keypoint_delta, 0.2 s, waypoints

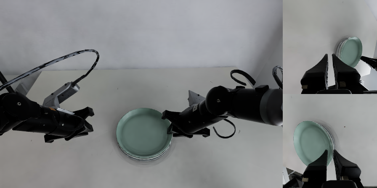R 90 449 281, -40 89 22, 89 44 -15, 18. L -166 415 269, 36 85 38, 84 -47 27, 15. Camera 507, -1 71 71, 100 2 0

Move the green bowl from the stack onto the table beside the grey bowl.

R497505504504504495496500497 L500500500497502499504498501
